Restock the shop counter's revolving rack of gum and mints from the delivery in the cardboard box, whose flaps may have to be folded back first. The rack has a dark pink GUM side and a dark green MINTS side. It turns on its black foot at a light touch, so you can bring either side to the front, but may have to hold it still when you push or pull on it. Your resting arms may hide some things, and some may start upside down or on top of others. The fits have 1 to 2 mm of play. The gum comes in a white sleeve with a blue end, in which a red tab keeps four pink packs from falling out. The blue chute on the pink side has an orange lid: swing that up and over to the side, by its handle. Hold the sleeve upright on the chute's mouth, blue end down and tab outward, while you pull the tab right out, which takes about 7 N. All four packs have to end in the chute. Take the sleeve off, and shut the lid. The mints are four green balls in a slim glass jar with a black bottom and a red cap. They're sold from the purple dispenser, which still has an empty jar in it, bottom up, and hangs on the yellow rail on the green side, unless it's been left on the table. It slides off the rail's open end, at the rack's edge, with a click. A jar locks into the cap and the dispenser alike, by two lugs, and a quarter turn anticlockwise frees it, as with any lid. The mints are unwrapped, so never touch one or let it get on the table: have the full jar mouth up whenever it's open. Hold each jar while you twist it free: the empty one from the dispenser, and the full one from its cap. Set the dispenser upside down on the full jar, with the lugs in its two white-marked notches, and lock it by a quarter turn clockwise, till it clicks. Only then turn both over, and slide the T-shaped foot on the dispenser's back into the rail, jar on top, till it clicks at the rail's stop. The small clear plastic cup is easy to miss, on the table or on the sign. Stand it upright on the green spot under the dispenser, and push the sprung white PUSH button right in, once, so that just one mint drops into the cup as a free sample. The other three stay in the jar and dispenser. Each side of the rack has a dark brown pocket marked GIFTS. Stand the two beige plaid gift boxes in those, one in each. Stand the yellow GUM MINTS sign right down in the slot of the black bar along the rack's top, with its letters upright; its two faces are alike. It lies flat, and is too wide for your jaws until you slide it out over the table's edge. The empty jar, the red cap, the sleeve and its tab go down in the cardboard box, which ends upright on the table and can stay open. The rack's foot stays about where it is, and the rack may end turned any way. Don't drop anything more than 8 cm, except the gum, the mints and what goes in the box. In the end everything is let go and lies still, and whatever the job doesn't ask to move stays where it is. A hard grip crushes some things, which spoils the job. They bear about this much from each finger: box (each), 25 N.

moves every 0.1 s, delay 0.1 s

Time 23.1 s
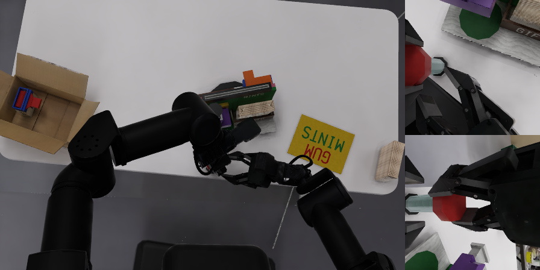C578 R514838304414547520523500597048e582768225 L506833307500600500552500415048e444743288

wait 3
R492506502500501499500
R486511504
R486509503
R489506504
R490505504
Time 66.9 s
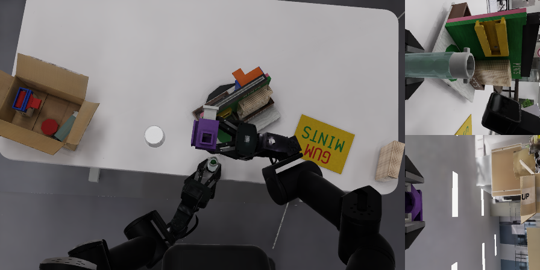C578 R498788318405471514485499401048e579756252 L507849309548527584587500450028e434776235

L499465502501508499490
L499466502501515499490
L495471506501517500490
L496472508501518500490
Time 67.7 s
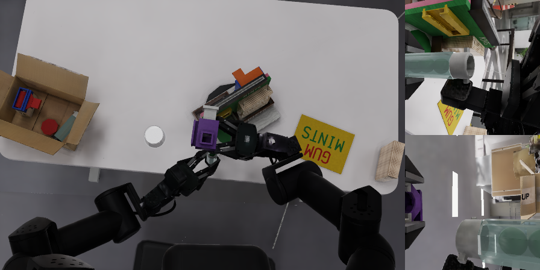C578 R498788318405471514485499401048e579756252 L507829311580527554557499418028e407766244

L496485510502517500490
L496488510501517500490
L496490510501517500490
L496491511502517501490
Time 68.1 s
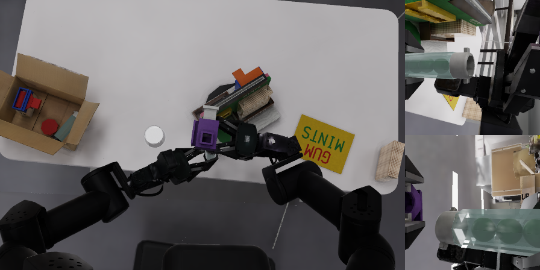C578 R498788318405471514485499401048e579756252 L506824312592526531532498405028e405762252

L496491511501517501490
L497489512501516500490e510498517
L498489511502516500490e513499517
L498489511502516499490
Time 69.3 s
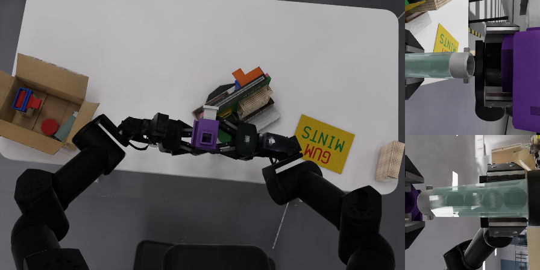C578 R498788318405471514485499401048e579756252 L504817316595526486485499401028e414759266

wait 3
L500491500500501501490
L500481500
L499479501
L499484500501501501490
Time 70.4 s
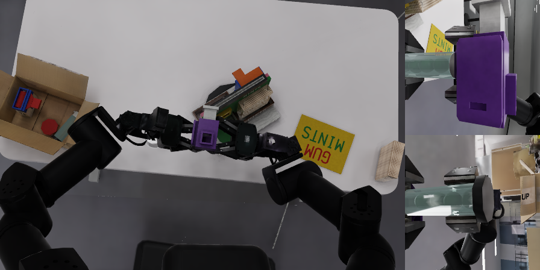C578 R498788318405471514485499401048e579756252 L504806317595528484484499401028e407754267

L500492500
L500494501
R500501500500506500490 L501495501501493499490
R500501501500512500490 L501496502501486499490
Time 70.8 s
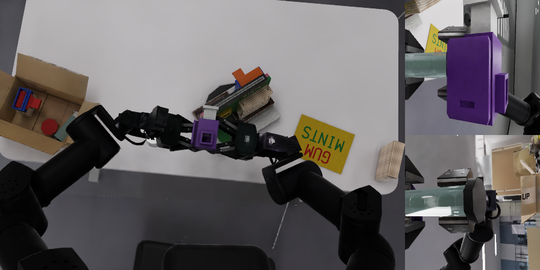C578 R498787319406471518481500402048e580756252 L504805318595528490489500401028e403753265

R500503497499512499490 L500499497499484499490
R500504497499511500490 L501499496499483499490
R501503497500511500490 L501498496500483499490
R500503497499512500490 L500498496500483499490
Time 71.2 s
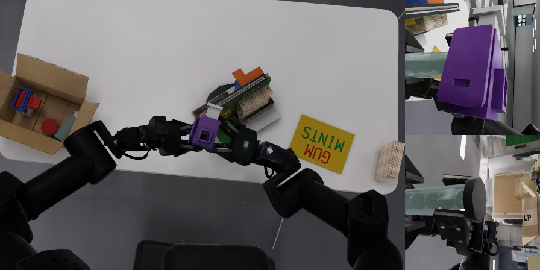C578 R498787320411471536462501407048e583756249 L503805319595528515515500401028e397752259

R500503497499512500490 L501499496500483499490
R500503498499512500490 L501499497500483500490
R501503498499512500490 L501498497500483500490
R501502498499512500490 L501497497500483499490e498508481
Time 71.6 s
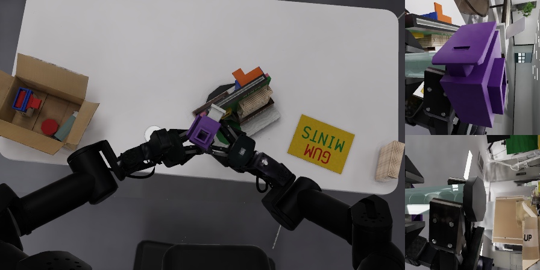C578 R498787320420471552446500416048e585757247 L503805319587528540541501409028e394753253

R501503498499512500490 L501498498500483499490e501510480
R501503499499512500490 L501498498500482499490
R501503499499513500490 L501498498500482499490
R501502498499513500490 L501498498500483498490
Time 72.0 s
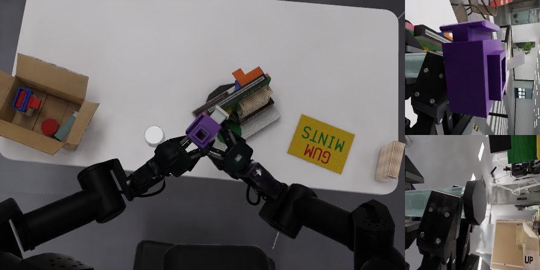C578 R499787320431471567430500428048e586758245 L503805319573528562564501423028e394756247

R501502498499507500490 L502498498500487499490
R501502498 L502498498500489499490
R500502500 L502500500500494499490
L502503499
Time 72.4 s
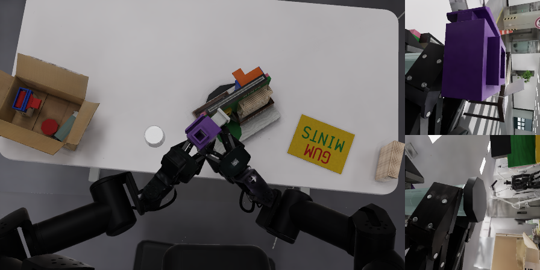C578 R499788320435472571426500432048e586758243 L503805319563528572575500434029e397759244

L501503500
L500504500
L500507499
L500506499
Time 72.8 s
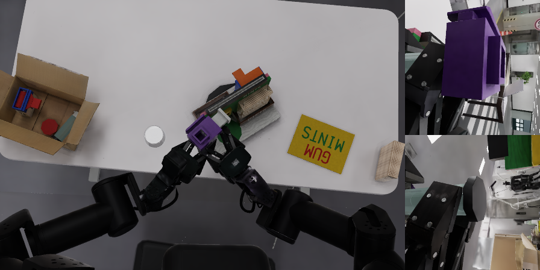C578 R499789320435472571426500433048e586759243 L503806319564527572575500434029e398760243

R499498500 L499505499
R499497500 L499504499
R499498500 L499504499
R499498500 L499504498
R499498500 L499504498
R499498500 L499504499
R500498500 L499504499
L499504498
L499504498
L499504499
L499504499
L499504498
L499504498
L499501499500500501524
L499498500500500501524
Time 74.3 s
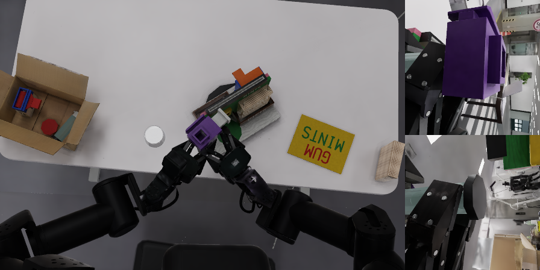C578 R499788320435472571426499433048e586759243 L503806319563527573575500434031e398761243

L500498500499500500520
R501505500 L500497501500500500506
R501505500 L501496501
R501505500 L501496501
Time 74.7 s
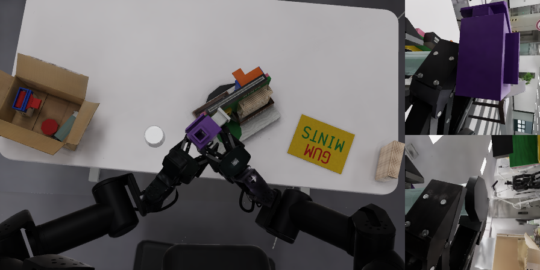C578 R499787320435471571426500432048e586759243 L503807319563528572575500434052e397760243

R501503499 L492492491
R500502499 L484488481
R499505499495500506490 L479490474
R499507500490500512490 L478491472
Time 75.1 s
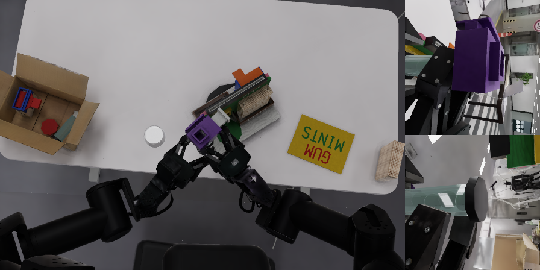C578 R500788321437471572426495433048e585760242 L498803313563527573576501434052e392755241

R496508497489499515490 L476495475495500505534
R496508496489499515490 L474498479490500511534
R497509496488500515490 L476500492489502513523
R497508496488500515490 L477504504489504514506
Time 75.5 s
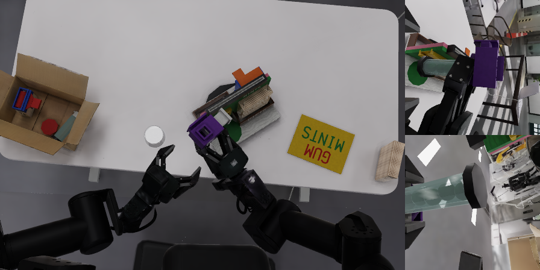C578 R499792320443470577430468436048e580764239 L487805305558545568575502434085e383746241

R496506496488500515490 L478507515490504514500
R496506496488500515490 L480508520491505514500
R496506496489499515490 L482511523491506513500
R496507495488499516490 L483512526491506513500
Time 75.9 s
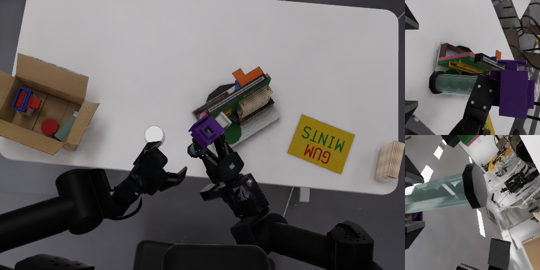C578 R498795319449472581441443443048e577767235 L478811310551568553568506427086e381740248

R496506496488500516490 L483515527491506514500
R496506495488500515490 L485515527491507513500
R496506496488500515490 L486517526491507513500
R497506496489500515490 L487519524491507513500e522510527
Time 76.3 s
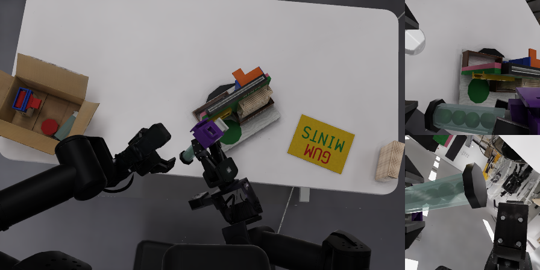C578 R497798318455476586456422455048e576769231 L471821318539585536559507419086e387741258

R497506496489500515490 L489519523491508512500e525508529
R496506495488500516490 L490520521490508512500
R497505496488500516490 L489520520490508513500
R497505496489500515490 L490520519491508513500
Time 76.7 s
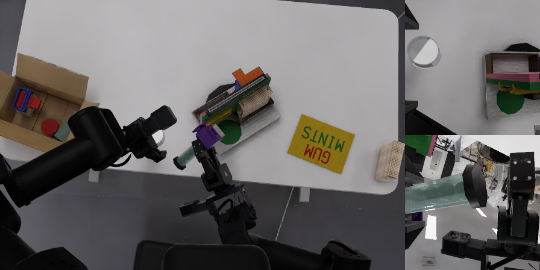C578 R496802317461481590476408470048e575770227 L465831324525595517547504412086e397743269

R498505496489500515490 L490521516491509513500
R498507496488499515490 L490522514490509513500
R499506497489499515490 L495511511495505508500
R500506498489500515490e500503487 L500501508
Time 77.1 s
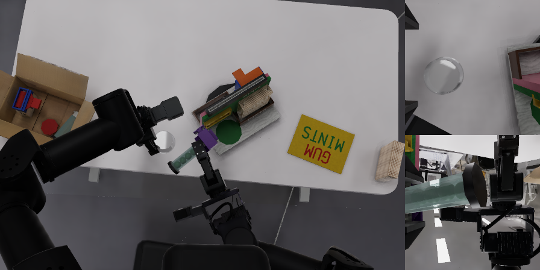C578 R495805315464488592498401486048e575771223 L462839329510599504537500407086e408742279

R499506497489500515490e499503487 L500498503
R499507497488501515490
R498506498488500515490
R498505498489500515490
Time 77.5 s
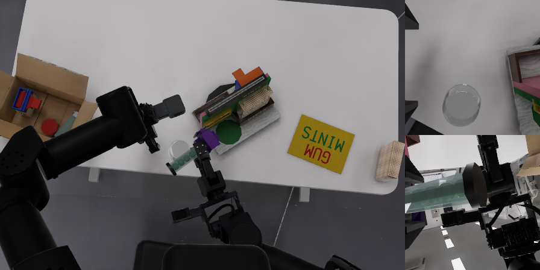C578 R494808314466497594521402504048e575772219 L461839329510599504537500407086e409742280

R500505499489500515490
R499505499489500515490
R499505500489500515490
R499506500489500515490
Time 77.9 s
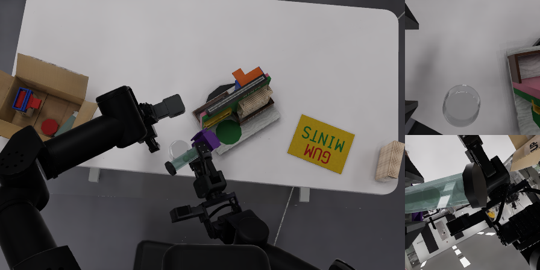C578 R493811314466505594542412520048e575772216 L461839329510599504537500407086e409742280

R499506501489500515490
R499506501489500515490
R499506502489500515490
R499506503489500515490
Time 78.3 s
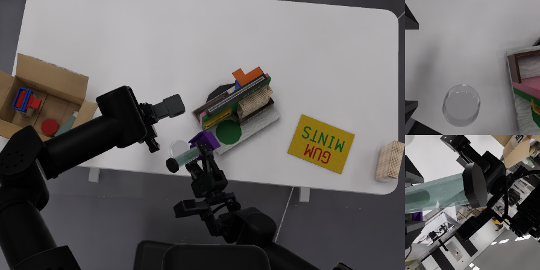C578 R493815314463513592561428534048e575772215 L461839329510599504537500407086e409742280

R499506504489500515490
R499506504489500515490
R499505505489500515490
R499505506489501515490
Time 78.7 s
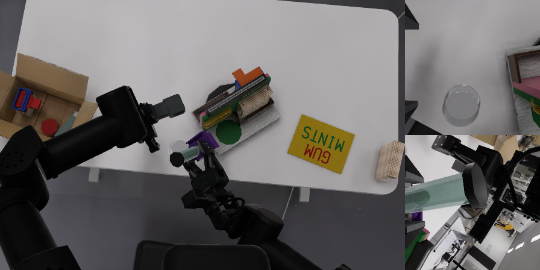C578 R492818316460520589574450545048e574773214 L461839329510599504537500407086e409742280

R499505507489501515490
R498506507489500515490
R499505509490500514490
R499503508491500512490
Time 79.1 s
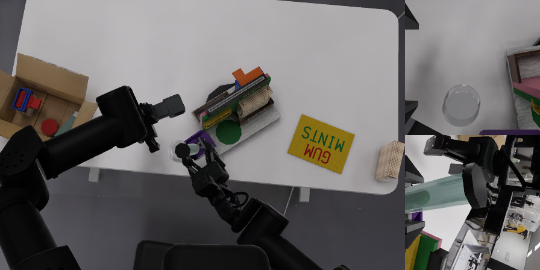C578 R492822319454526585583478551048e572773215 L461839329510599504537500407086e409742280

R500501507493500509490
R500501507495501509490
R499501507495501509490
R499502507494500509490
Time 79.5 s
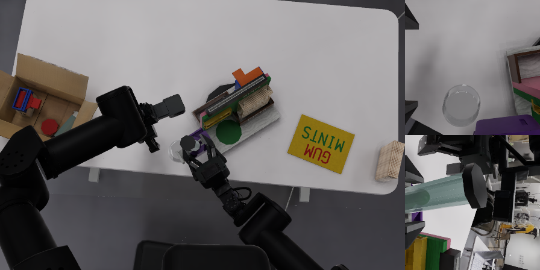C578 R492823320452527583585492552048e571774215 L461839329510599504537500407086e409742280

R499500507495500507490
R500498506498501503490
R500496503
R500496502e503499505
